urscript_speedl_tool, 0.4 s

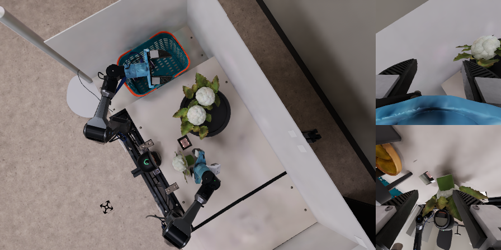R 32 1331 -47, -30 89 35, -11 33 -94, 81. L -77 1100 374, 96 21 20, 9 45 -89, 77. Camera 1597, 0 99 10, 100 0 0

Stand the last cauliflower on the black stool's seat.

speedl(in_tool([0.008, 0.042, 0.033, -0.22, 0.06, -0.33]), a=5) # right
rq_move(43) # right
speedl(in_tool([0.000, 0.000, 0.000, 0.00, 0.00, 0.00]), a=5) # left
rq_move(50) # left
